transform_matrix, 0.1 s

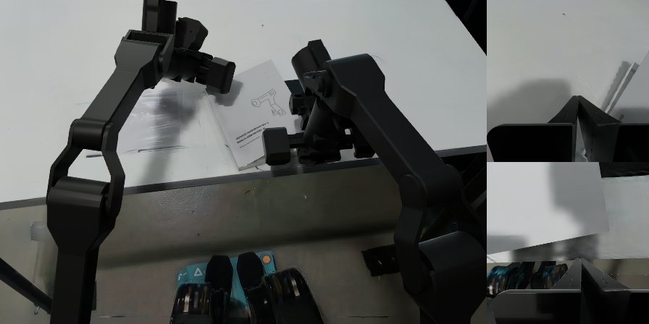R 431 -76 17, 16 4 -99, 21 -98 -1, 0. L 640 137 36, 65 -44 -61, -46 -87 14, 0. Camera -13 18 622, 58 4 -81, 9 -100 2
right matrix: 0.966 0.207 0.157 0.431 0.203 -0.978 0.039 -0.076 0.161 -0.006 -0.987 0.017; gripper: 0.000
left matrix: 0.598 -0.465 0.653 0.640 -0.194 -0.875 -0.444 0.137 0.778 0.139 -0.613 0.036; gripper: 0.000

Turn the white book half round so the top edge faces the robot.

right matrix: 0.957 0.244 0.156 0.436 0.241 -0.970 0.039 -0.067 0.161 0.001 -0.987 0.017
left matrix: 0.621 -0.474 0.624 0.634 -0.221 -0.870 -0.441 0.135 0.752 0.136 -0.645 0.028
